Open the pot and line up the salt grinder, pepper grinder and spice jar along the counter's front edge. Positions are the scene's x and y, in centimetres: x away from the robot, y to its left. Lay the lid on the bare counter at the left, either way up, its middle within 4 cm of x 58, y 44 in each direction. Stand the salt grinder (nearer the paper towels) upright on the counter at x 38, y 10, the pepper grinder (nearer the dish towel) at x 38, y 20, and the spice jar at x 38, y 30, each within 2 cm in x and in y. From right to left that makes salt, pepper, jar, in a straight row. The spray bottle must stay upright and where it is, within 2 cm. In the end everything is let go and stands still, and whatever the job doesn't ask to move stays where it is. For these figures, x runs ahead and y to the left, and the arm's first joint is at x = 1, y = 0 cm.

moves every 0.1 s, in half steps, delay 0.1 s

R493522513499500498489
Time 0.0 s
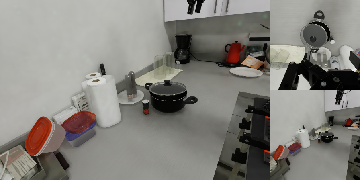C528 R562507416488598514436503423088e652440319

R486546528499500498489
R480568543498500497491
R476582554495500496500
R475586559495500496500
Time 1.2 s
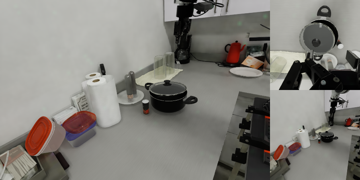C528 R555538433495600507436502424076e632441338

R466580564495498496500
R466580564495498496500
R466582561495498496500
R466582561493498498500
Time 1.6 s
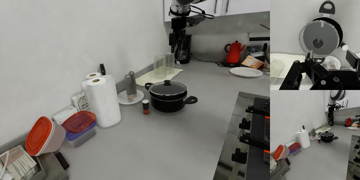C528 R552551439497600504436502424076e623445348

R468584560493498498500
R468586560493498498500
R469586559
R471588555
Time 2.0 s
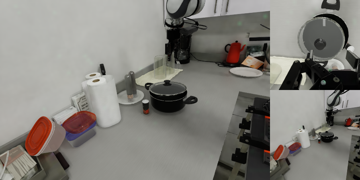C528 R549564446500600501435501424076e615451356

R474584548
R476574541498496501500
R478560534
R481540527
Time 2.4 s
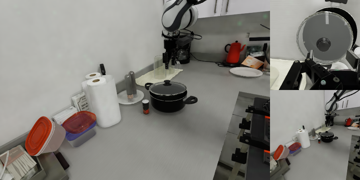C528 R547576451501600500436501423076e609458363

R483532523
R485526517
R488524514
R489522511
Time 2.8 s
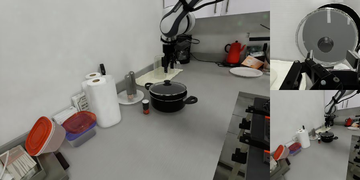C528 R546582452501600500436501423076e606461366

R489520511
R489518511
R489518511
R489518511
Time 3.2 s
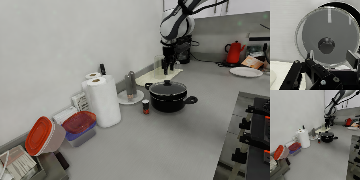C528 R546585453501600500436501423076e605463367

R487512510
R489508509
R489502509
R489500509
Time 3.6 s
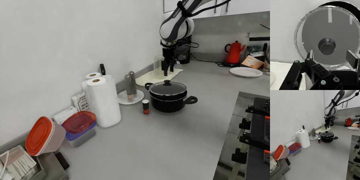C528 R545587453501600500436501423076e605464368

R489498509
R489500509
R490500507
R492500506
R494502505
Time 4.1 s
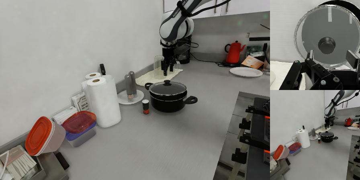C528 R545587453501600500436500423076e605464368

R494502505
R494502505
R494502505
R494500505
R494500505
R495500504
R497500502
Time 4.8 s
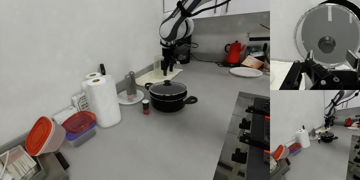C528 R545587454500600500437500423076e605464369

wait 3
R497518500
R496534498
R494552499
R494558499
R494554499
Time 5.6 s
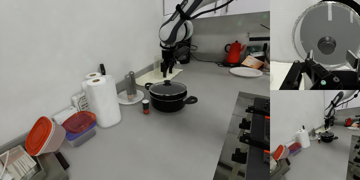C528 R544591454500600500437499423076e604466370

R496546501
R497530502
R497522502
R497516502
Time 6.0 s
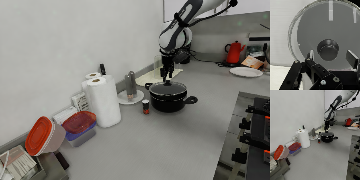C528 R543598453500600499437499423076e602470372

R496516501
R496518501
R496520501
R497518500
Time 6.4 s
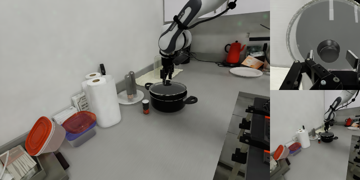C528 R543601454500600499437499423076e601471373

R498512501
R498506501
hold
hold
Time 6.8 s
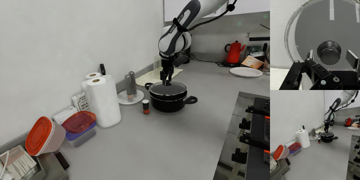C528 R543603454500600499437499423077e600472373

hold
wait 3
R500498500500500500460
R500498500500500500460
R500498500500500500460
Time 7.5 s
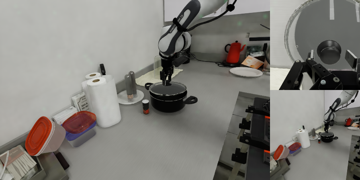C528 R543603454500600500437499423069e600472373

R502500499500500500460
R502500499500500500460
R503500498499500498460
R505504494500500497460
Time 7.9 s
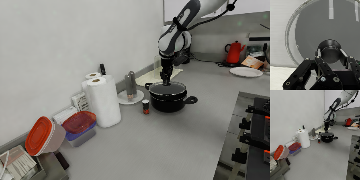C528 R542602454499600500437499423045e600472373

R505504494500500497460
R505504494500500497460
R505504494
R505504494
R505504494
R505504494
R505476494
R505446494
R491410472
R478376451
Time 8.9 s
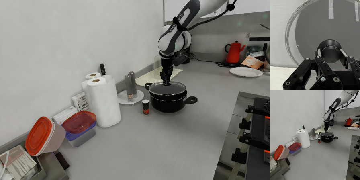C528 R542602454499600500437499422044e600471373

R465374428
R460388412
R463412405
R484438429
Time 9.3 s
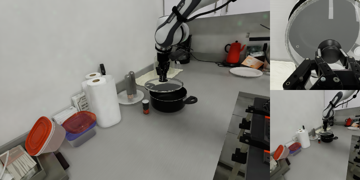C528 R534591446498600500438499422044e601466367

R486452433499504496490
R483458432501504494490
R474458424
R478458439
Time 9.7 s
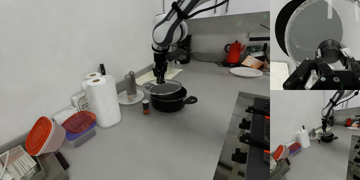C528 R529589436499600499437499422044e600463362

R473458435
R472458433
R467460427504504499490
R476460443506502501490
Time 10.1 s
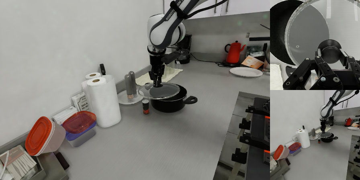C528 R523589425500600499437499422044e599462359

R472460441506502501490
R469460440508502501490
R463462432508504501490
R471462446507504502490
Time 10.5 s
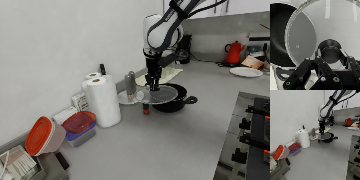C528 R517589415501600499438500422044e597461355

R468462442507504502490
R466462443507502502490
R460462435508502501490
R470462450507502502490
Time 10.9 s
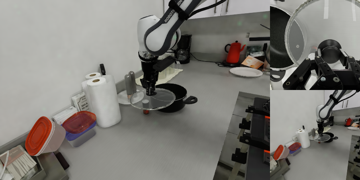C528 R511590405501600501437501422044e595460352

R466462446507504502490
R465464444507504502490
R459466436507504502490
R465466451507502502490
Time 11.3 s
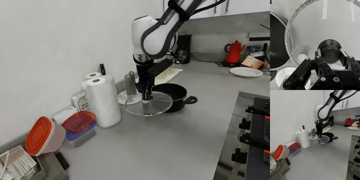C528 R505589395502600502437502422044e594460348

R461466449507502502490
R457468447507502502490
R449470440508504501490
R456470456507504502490
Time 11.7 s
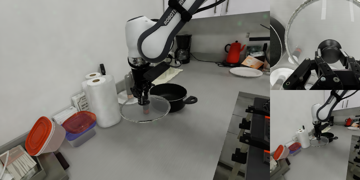C528 R500589385502600503438503422044e592460345

R451472452507504502490
R448474452507502502490
R440476445508502501490
R450476460507502500490
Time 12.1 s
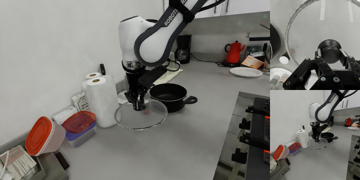C528 R495589375501600504437504422044e590461342

R448478455507504500490
R445480451507504500490
R442480444506504498490
R452478456506504498490
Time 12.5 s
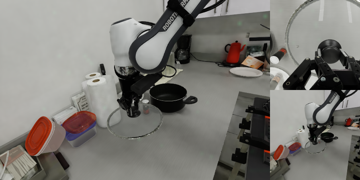C528 R488590366500600506437504422044e587463338

R452480454505504496490
R448484452506504498490
R443486445506502498490
R453484458506502498490
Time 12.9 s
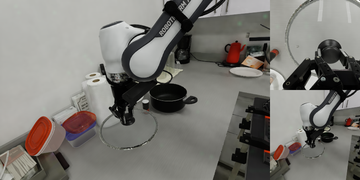C528 R482591356500600506437505422044e584466335

R450490455505502496490
R449496453506504495490
R443502445508504497490
R451498459506504498490
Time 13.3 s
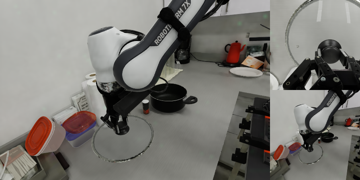C528 R476594347500600507438505422044e580470332

R451506459506504498490
R452514461506504498490
R447522457506504498490
R456514468506504498490
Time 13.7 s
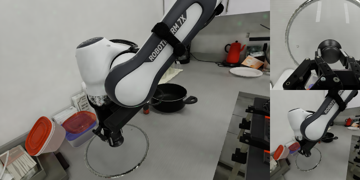C528 R471599338500600507437506422044e575475329

R457524470505504496490
R459534476505504496490
R458546474506502498490
R462532484
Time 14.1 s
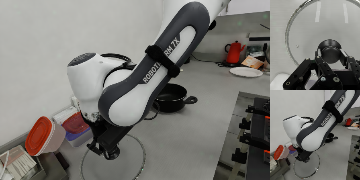C528 R467607332501600507437506422044e571483327

R467542490
R469542496
R471542502
R470538503504504502490
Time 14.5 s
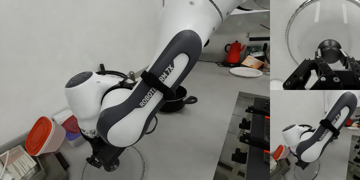C528 R466617328503600508438508422044e567491325

R469520506504504505490
R469512506504504505490
R470504507504502505490
R473500508504502505490
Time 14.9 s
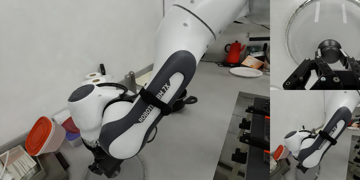C528 R465625328503600508437508422044e565497325

R473498508504502505490
R476498508505502504490
R476496508505502504490
R476496508505502504490
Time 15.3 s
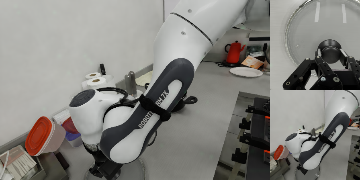C528 R465628328503600508437508422044e564500325

R477498510505502504490
R480498510505502504490
R482496509
R484494509
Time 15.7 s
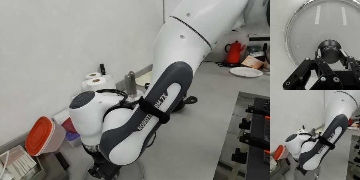C528 R464629328502600508437507422044e564501325

R487492510
R487492510
R487492510
R487492510
R487492510
R487492510
R489492509
R490492507
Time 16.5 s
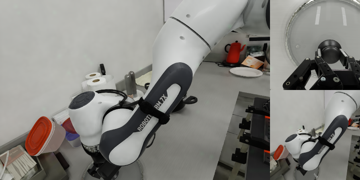C528 R463629328501600508437507423044e563502325

R495494506
R496494505
R499494506
R499494506
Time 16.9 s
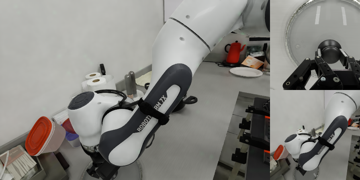C528 R462629328501600509437507423044e563502325

R499490506502500499524
R499488506502500499524
R499484506502500499524
R502484503502502499517
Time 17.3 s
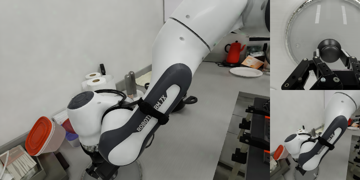C528 R461628328500600509437507423055e563502325

R507460500502502496509
R510434497
R517392499501500494500
R525358503501498494500
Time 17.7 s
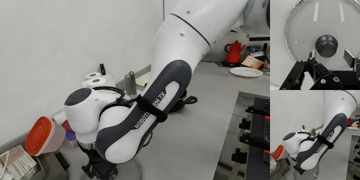C528 R459624328499600509436506423068e564500325

R542344528500490493500
R563346550498480491500
R579382570497474490500
R589416583496472488500
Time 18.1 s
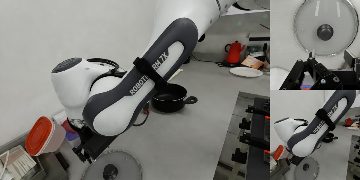C528 R458604332497599510439506421068e568489326

R592444584494472489500
R579468553494478489500
R573480550494476492500
R569484551494472495500
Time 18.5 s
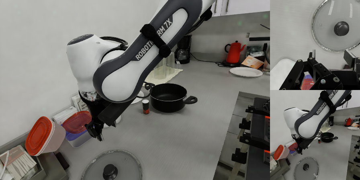C528 R465596345499600510447508415068e573479332

R569486563494468495500
R558486549493474498500
R556486553493474498500
R557486555494472499500
